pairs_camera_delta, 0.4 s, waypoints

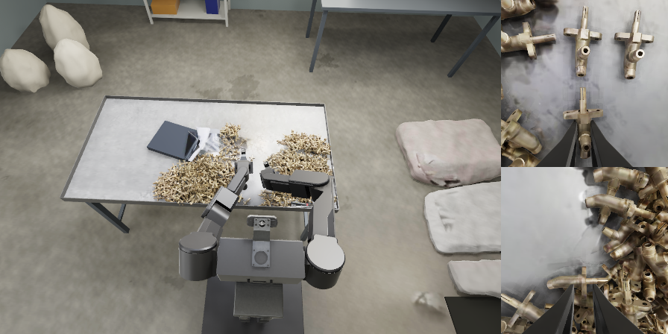R 128 97 1501, 25 36 90, 94 -31 -14, 17. L -36 15 1573, 0 13 99, 100 -2 0, 12. Camera 1373, 1 -52 -86

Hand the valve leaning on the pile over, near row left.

R: position x=-1 y=-3 z=+0 rotation rx=+0.3 ry=-0.2 rz=-0.2 grip=+1 | L: position x=-3 y=+1 z=+1 rotation rx=+0.3 ry=-0.6 rz=+0.4 grip=-12
